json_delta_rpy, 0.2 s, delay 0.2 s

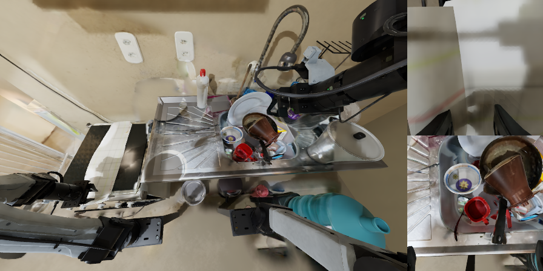R 277 -274 318, 46 1 -89, 0 -100 -1, 98. L 144 503 -89, -2 -5 -100, 100 2 -2, 35. Camera 62 -10 550, 52 -7 -85, -8 -100 3

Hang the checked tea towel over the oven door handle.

{"left": {"position": {"x": 0.1, "y": 0.6, "z": -2.0}, "rotation": {"roll": 0.3, "pitch": 0.0, "yaw": 0.1}}}
